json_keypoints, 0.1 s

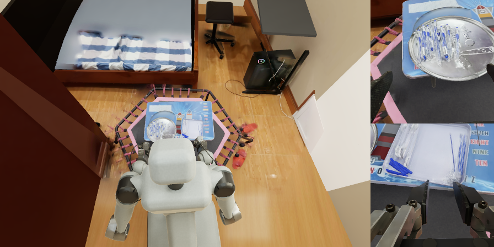R 438 -167 115, 72 5 -70, 5 -100 -1, 32. L 424 211 143, 81 -10 -57, -13 -99 -1, 100. Camera -175 -33 1535, 47 -3 -88, -6 -100 0
{"right": {"points": [352.4, -172.2, 198.1, 437.0, -140.9, 114.9, 439.7, -192.4, 114.3]}, "left": {"points": [326.9, 223.1, 212.2, 416.4, 151.1, 142.7, 432.5, 270.4, 144.0]}}

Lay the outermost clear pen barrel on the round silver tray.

{"right": {"points": [376.1, -138.5, 196.0, 456.1, -118.5, 107.0, 456.2, -154.0, 106.2]}}
